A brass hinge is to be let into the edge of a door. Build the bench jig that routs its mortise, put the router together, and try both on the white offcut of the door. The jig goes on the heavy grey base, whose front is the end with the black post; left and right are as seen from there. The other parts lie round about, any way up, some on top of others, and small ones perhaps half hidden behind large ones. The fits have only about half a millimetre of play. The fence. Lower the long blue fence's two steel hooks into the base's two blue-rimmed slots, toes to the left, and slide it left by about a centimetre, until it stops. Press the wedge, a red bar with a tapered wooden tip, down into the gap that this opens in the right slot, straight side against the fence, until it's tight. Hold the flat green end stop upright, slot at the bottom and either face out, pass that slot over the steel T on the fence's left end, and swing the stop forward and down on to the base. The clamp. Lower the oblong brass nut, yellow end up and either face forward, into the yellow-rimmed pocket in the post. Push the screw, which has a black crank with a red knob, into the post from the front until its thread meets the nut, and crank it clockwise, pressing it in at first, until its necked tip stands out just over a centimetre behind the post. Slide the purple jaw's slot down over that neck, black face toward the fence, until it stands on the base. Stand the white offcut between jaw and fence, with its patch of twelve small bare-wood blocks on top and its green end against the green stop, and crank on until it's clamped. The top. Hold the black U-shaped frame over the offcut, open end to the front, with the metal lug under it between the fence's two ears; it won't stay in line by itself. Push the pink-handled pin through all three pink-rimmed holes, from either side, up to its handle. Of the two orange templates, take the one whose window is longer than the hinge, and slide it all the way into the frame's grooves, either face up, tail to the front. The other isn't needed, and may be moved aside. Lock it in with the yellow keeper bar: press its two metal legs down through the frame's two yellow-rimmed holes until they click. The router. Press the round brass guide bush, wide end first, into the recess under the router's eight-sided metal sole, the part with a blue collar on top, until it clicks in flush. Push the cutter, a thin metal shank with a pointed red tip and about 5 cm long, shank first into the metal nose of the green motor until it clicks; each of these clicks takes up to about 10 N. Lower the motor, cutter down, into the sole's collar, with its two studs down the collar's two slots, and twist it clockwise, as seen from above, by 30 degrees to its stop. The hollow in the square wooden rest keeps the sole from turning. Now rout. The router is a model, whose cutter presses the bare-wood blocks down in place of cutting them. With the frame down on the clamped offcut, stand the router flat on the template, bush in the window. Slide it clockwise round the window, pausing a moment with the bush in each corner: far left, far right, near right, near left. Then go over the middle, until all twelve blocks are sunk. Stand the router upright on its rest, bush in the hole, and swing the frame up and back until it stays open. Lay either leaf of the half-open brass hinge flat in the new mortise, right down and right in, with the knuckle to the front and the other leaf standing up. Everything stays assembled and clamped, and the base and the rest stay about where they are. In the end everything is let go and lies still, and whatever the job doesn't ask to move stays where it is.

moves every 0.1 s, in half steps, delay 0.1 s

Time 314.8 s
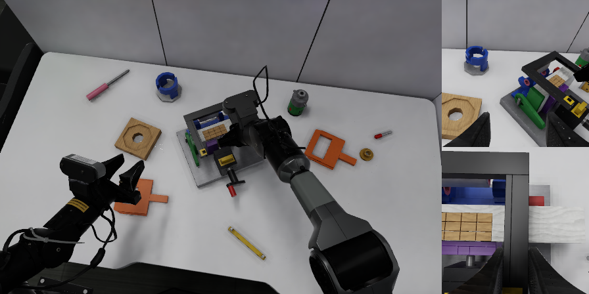C568 R509692341480586546593501538018 L451668311541542581591481464044

R503512495
R503512493
R503514493
R501514494
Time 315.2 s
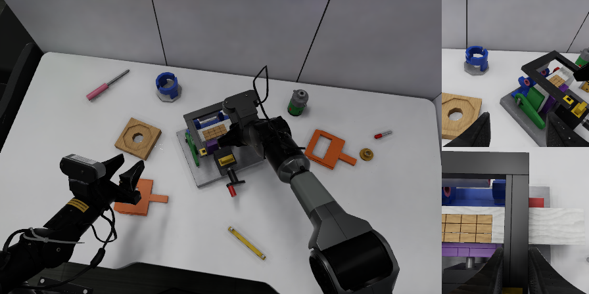C568 R509692341480586547593501538018 L451668311541542581591481464044

R501510494
R501508496
R501510496
R504510497
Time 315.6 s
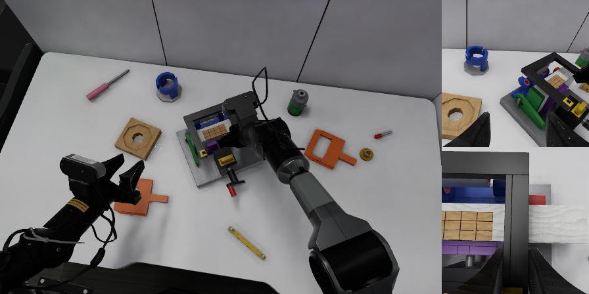C568 R509693340480586546593501538018 L451668311541542581591481464044

R504510499
R504510499
R504508497
R504510497
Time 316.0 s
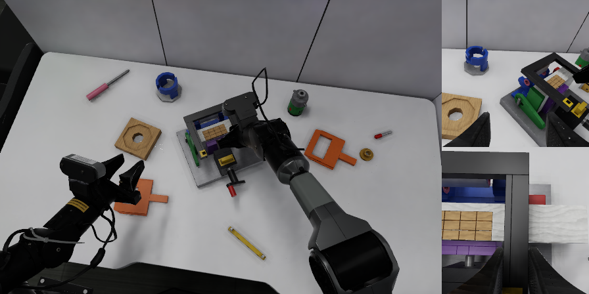C568 R509693340480586547593501538018 L451668311541542581591481464044

R504510497
R504510497
R504508497
R504508497
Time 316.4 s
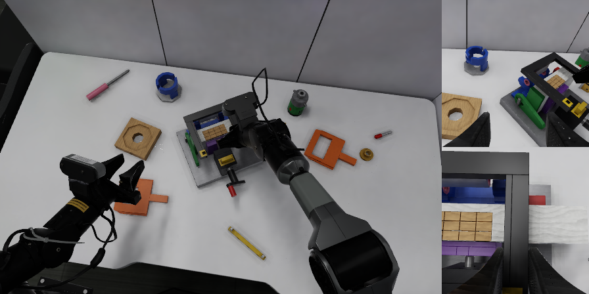C568 R509693340480586547593501538018 L451668311541542581591481464044

R504508497
R504508497
R502508498
R501508496
R501506496
R502506498
R502506498
R501506496
R501506496
R502506498
R502504498
R500504498
R502504498
R502504498
R500504498
R500504498
R500504498
R500504498
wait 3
R500496498
R500490498498500498490
R502488498
R504486499
R502486502
R502488502
